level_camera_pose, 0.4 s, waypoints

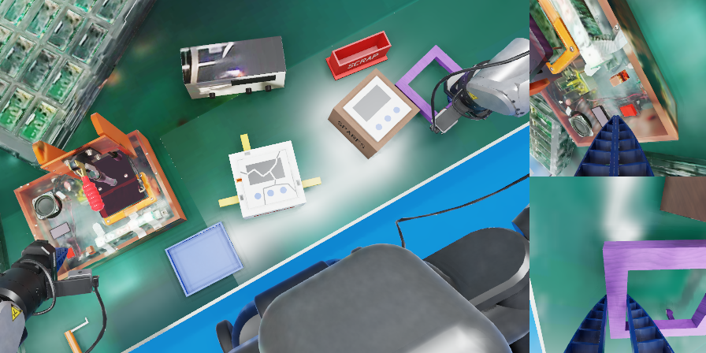R 473 1020 349, 13 98 13, -69 -1 72, 22. L -438 944 -12, 2 91 42, -4 42 -91, 0. Camera 1071, 0 99 16, 100 0 0
R618755337513598513431499572022 L390736247502591542496542409000

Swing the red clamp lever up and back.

R619756337513598513431500572000
